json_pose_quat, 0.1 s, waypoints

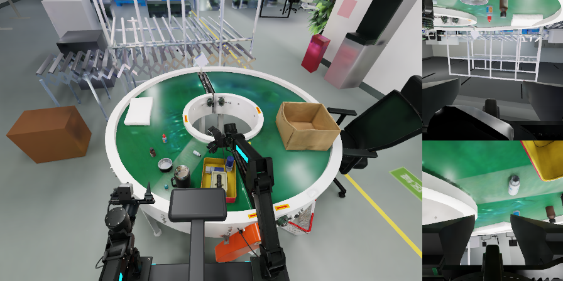R 590 -39 96, 46 59 -66, -76 65 6, 48. L 266 268 199, 100 1 -6, -1 100 -1, 82. Camera -124 -8 870, 69 -3 -72, -1 -100 3
{"right": {"position": [0.590, -0.039, 0.096], "rotation": [0.360, -0.371, 0.833, 0.195], "gripper": 0.048}, "left": {"position": [0.266, 0.268, 0.199], "rotation": [0.686, -0.009, 0.727, -0.001], "gripper": 0.082}}

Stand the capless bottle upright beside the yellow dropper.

{"right": {"position": [0.579, 0.029, 0.055], "rotation": [0.346, -0.416, 0.823, 0.172]}, "left": {"rotation": [0.685, -0.010, 0.729, -0.002], "gripper": 0.083}}
